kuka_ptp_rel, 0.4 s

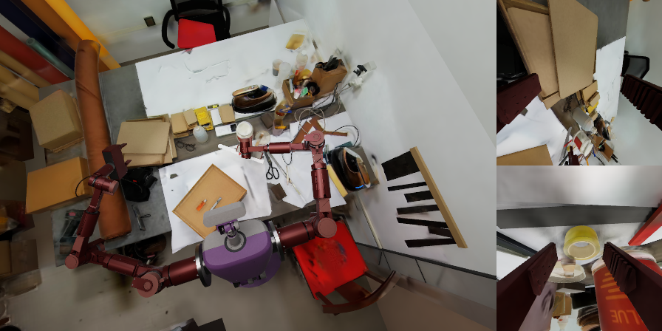R joints 35 75 -17 -85 67 81 -69, 547 -235 33, 35 -25 -90, 59 81 0, 52. L joints -34 31 -14 -96 -75 66 -112, 662 466 267, 62 -17 -76, 73 -23 65, 92. Camera 139 -80 1417, 22 -7 -97, -29 -96 0

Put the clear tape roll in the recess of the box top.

R: PTP_REL {A1 -0.43, A2 -0.01, A3 -0.22, A4 0.43, A5 -0.35, A6 -0.47, A7 -0.16}
R: GRIP(52.8)
L: GRIP(92.0)
